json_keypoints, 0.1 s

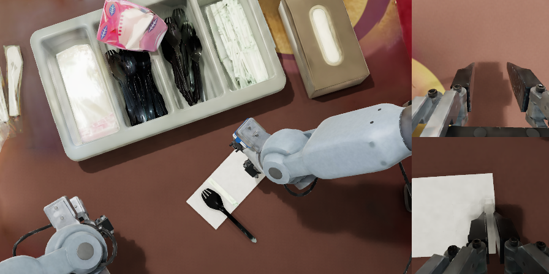R 326 -140 15, 14 10 -98, 58 -82 0, 8. L 235 221 113, 16 6 -99, 35 -94 0, 35. Camera 168 2 1349, 17 -3 -99, -20 -98 0
{"right": {"points": [309.1, -151.5, 132.7, 318.1, -128.0, 14.6, 334.5, -151.1, 14.6]}, "left": {"points": [216.0, 214.5, 231.5, 244.9, 195.8, 113.3, 225.8, 247.0, 113.2]}}

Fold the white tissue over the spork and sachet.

{"right": {"points": [307.9, -149.6, 135.4, 319.4, -129.4, 17.3, 330.9, -145.7, 17.3]}, "left": {"points": [216.0, 214.4, 231.5, 245.1, 195.2, 113.4, 225.6, 247.4, 113.2]}}
